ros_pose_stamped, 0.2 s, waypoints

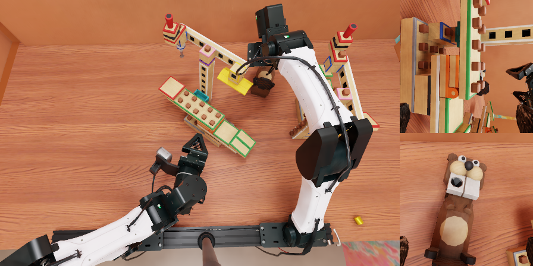R 534 -208 191, 54 -30 -78, -17 -95 25, 90. L 253 42 151, 92 -22 -31, 27 -20 94, 90. Camera 60 34 796, 34 -1 -94, -3 -100 0
right_pose: {position: {x: 0.5344, y: -0.2081, z: 0.1911}, orientation: {x: 0.944, y: -0.043, z: 0.294, w: 0.145}}
right_gripper: {position: 0.0905}
left_pose: {position: {x: 0.2531, y: 0.0423, z: 0.1506}, orientation: {x: 0.668, y: 0.458, z: 0.393, w: 0.434}}
left_gripper: {position: 0.0897}

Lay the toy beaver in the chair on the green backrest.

right_pose: {position: {x: 0.5459, y: -0.2162, z: 0.1473}, orientation: {x: 0.949, y: -0.106, z: 0.277, w: 0.109}}
right_gripper: {position: 0.0906}
left_pose: {position: {x: 0.2532, y: 0.0424, z: 0.1506}, orientation: {x: 0.668, y: 0.458, z: 0.393, w: 0.434}}
left_gripper: {position: 0.0907}
